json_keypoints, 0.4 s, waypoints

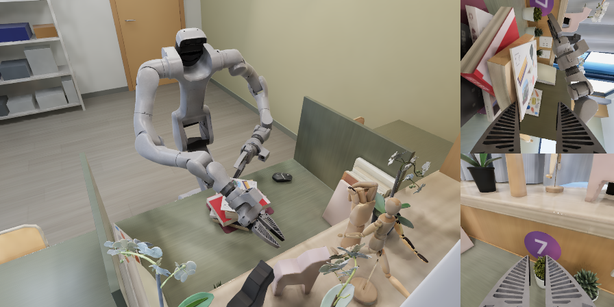R 611 -16 138, 78 38 -50, 44 -90 0, 28. L 212 33 152, 57 -81 -11, 17 -1 98, 74. Base. Camera 1091 -468 948, -73 39 -56, 47 88 0
{"right": {"points": [517.7, -61.7, 197.2, 600.9, 5.1, 137.5, 621.8, -38.1, 137.5]}, "left": {"points": [143.3, 131.0, 164.9, 220.0, 33.0, 198.1, 203.6, 33.8, 105.7]}, "base": [0.0, 0.0, 0.000]}

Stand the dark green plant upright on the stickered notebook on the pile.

{"right": {"points": [515.7, -65.6, 203.8, 596.0, 8.7, 143.8, 624.4, -52.9, 143.9]}, "left": {"points": [123.7, 161.5, 161.5, 200.6, 63.7, 195.7, 184.4, 64.2, 102.4]}, "base": [0.0, 0.1, 0.000]}
